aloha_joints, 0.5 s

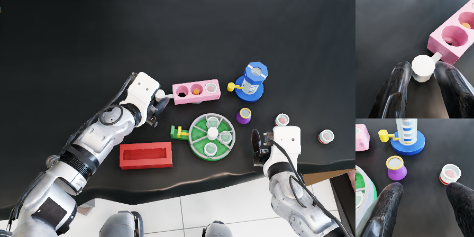R joints -11 -56 38 -11 62 10 -31, 319 -183 56, 85 7 -53, 7 -100 -1, 43. L joints -38 23 -36 32 -35 22 -7, 396 66 32, 69 -42 -59, -52 -85 0, 22. Camera 91 -8 723, 35 3 -94, 9 -100 0
[-0.669, 0.406, -0.626, 0.560, -0.607, 0.381, -0.124, 0.31, -0.191, -0.975, 0.668, -0.199, 1.084, 0.177, -0.538, 0.62]

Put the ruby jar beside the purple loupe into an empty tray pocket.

[-0.669, 0.406, -0.626, 0.560, -0.607, 0.381, -0.124, 0.00, -0.309, -0.939, 0.642, 0.096, 1.088, 0.158, -0.332, 0.63]
